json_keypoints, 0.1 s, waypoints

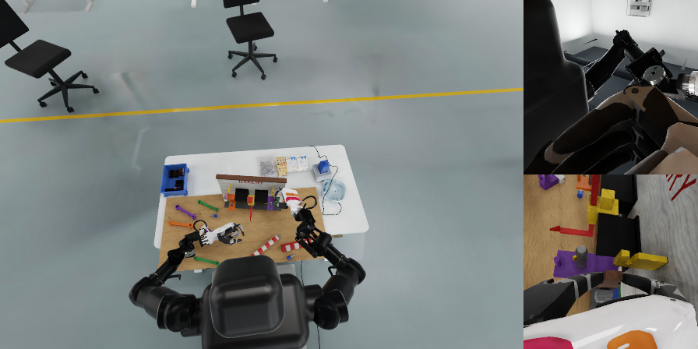R 476 -99 235, 25 69 -68, 96 -6 29, 15, tips -24 125 187, -26 164 194, -32 130 140, -50 131 137, -69 135 136. L 277 55 253, -46 -86 24, 88 -48 -1, 16, tips 25 128 188, 26 166 193, 33 132 138, 50 134 137, 68 137 134. Camera 8 -25 1314, 49 -1 -87, -2 -100 0
{"right": {"points": [446.1, -181.4, 316.7, 459.3, -97.9, 229.7, 492.7, -100.0, 239.9], "thumb": [-24.1, 125.2, 187.3], "index": [-25.7, 163.5, 193.9], "middle": [-32.5, 129.8, 140.0], "ring": [-50.0, 130.8, 137.4], "little": [-69.3, 135.4, 136.0]}, "left": {"points": [332.3, 157.7, 224.9, 293.1, 46.4, 253.2, 261.2, 63.6, 253.6], "thumb": [24.6, 127.6, 188.4], "index": [25.5, 166.2, 193.2], "middle": [32.8, 132.1, 138.5], "ring": [49.8, 134.0, 136.9], "little": [68.3, 136.7, 134.5]}}

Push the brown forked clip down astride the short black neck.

{"right": {"points": [447.3, -181.0, 304.9, 467.0, -97.7, 220.3, 486.1, -98.7, 226.1], "thumb": [-24.2, 124.9, 187.4], "index": [-25.7, 163.6, 193.9]}, "left": {"points": [332.3, 157.6, 224.5, 295.9, 44.9, 253.1, 258.6, 65.0, 253.6], "thumb": [24.5, 128.6, 188.0]}}
